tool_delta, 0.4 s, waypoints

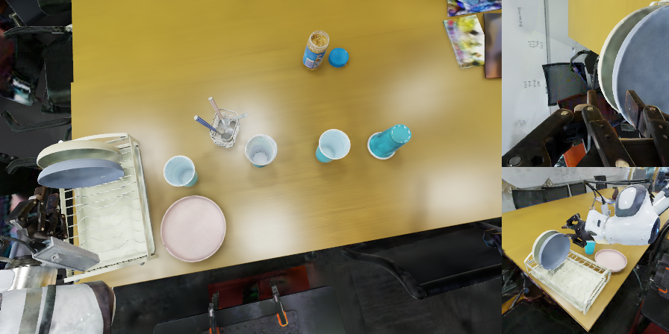R -473 570 63, -22 33 92, 7 95 -32, 34. Camera 864, -2 98 22, 100 2 0

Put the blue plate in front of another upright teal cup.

R494518506495498498501
